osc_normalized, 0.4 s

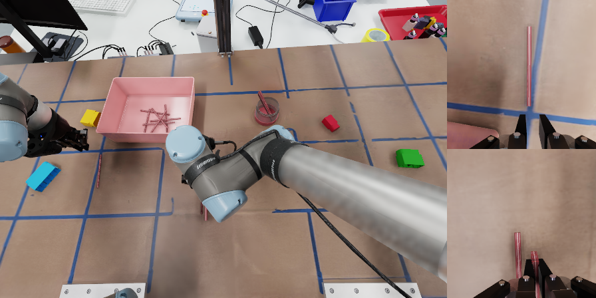R 400 75 28, 0 0 -100, 1 -100 0, 7. L 520 477 102, 0 0 -100, -13 99 0, 15. Camera 221 -17 704, 41 4 -91, -2 -100 -5

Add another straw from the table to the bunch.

[0.029, 0.026, -0.003, 0.000, 0.000, 0.000, 0.93, -0.004, -0.003, -0.050, 0.000, 0.000, 0.000, 0.65]
